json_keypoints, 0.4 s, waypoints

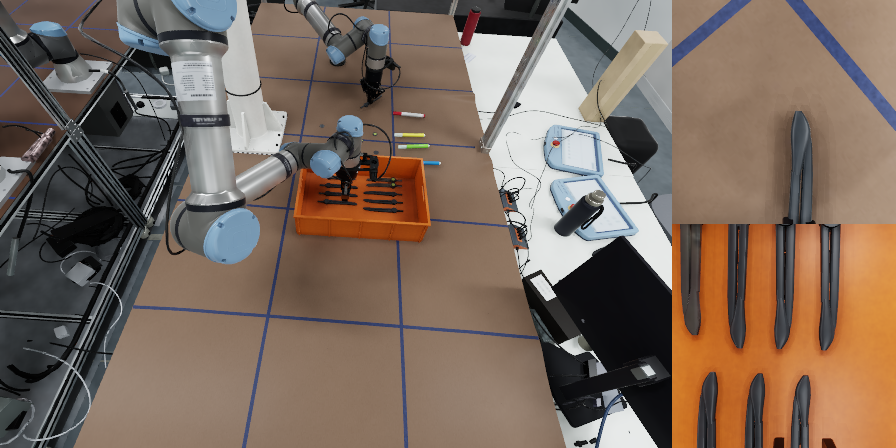R 408 -361 52, 0 0 -100, 1 -100 0, 30. L 500 236 22, 0 0 -100, 74 -68 0, 12. Camera 394 -1140 1009, -1 56 -83, 100 6 3
{"right": {"points": [407.6, -360.1, 172.2, 407.7, -335.4, 52.1, 408.1, -385.8, 52.3]}, "left": {"points": [499.9, 236.2, 142.1, 511.6, 224.9, 22.1, 488.0, 246.6, 22.1]}}

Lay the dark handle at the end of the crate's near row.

{"right": {"points": [410.5, -346.9, 324.6, 410.8, -305.5, 209.2, 411.2, -354.9, 202.3]}, "left": {"points": [473.8, 220.6, 245.0, 479.4, 171.1, 135.4, 467.4, 186.1, 129.8]}}
